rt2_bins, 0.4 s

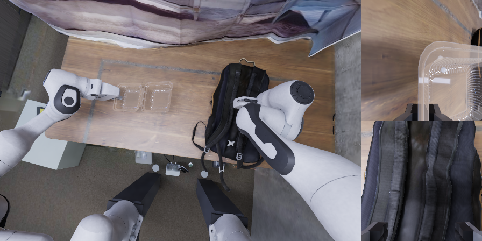R 554 -269 160, 6 6 -100, 0 -100 -6, 72. L 555 347 71, 0 -72 -70, 0 -70 72, 2. Camera 356 18 883, 15 2 -99, 12 -99 0

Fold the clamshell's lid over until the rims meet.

0 128 128 129 130 126 129 18 128 128 128 128 128 128 255
